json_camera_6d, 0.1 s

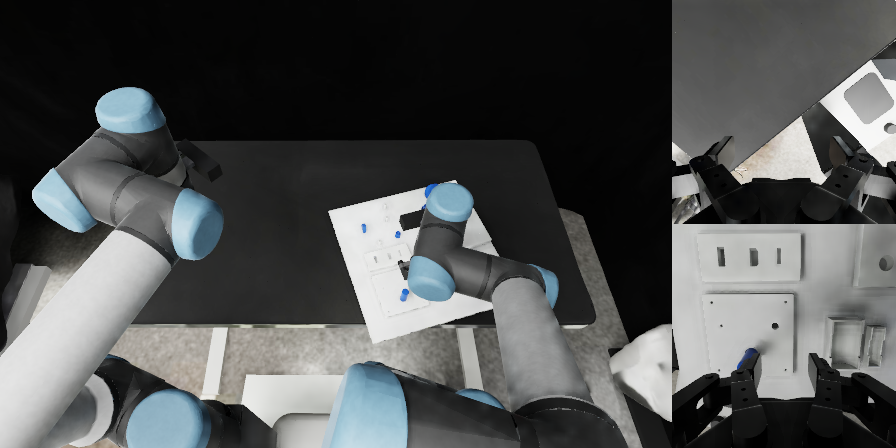R 199 117 934, 2 54 84, 96 -24 14, 43. L -275 15 773, -1 57 82, 75 54 -38, 85. Camera 942, -1 -54 -84
{"right": {"position": [0.199, 0.117, 0.934], "rotation": [-0.276, -0.806, 0.524, 0.961, -0.240, 0.137], "gripper": 0.043}, "left": {"position": [-0.275, 0.015, 0.773], "rotation": [0.661, -0.612, 0.434, 0.750, 0.544, -0.376], "gripper": 0.085}}

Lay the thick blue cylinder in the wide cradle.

{"right": {"position": [0.312, 0.090, 0.967], "rotation": [-0.283, -0.804, 0.523, 0.959, -0.246, 0.142], "gripper": 0.043}, "left": {"position": [-0.275, 0.015, 0.773], "rotation": [0.661, -0.612, 0.434, 0.750, 0.544, -0.376], "gripper": 0.085}}
